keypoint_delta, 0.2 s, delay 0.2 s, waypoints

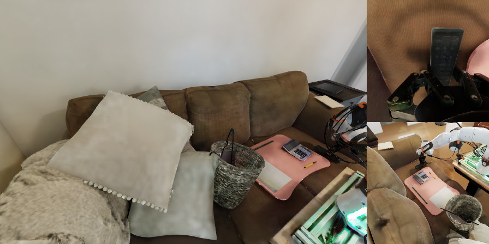R 1108 825 860, -6 98 18, -92 2 -38, 48. Camera 1025, 3 57 82, 100 -6 0

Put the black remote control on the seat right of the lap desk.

R499512505462503479537501509
